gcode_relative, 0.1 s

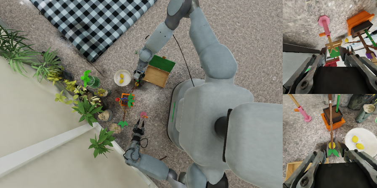R 362 -202 137, 18 55 -82, 95 -30 1, 32. L 274 113 161, -11 -76 -64, 90 -35 26, 36. Camera 286 -44 1251, 2 -6 -100, -99 -15 -1

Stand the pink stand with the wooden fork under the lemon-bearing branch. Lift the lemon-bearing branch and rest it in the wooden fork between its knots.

T1 G91 G1 X0.0 Y0.0 Z0.0 A0.0 B0.0 C0.0 S33.1
T2 G91 G1 X-1.9 Y-0.5 Z0.8 A-0.5 B-3.7 C-1.5 S35.6
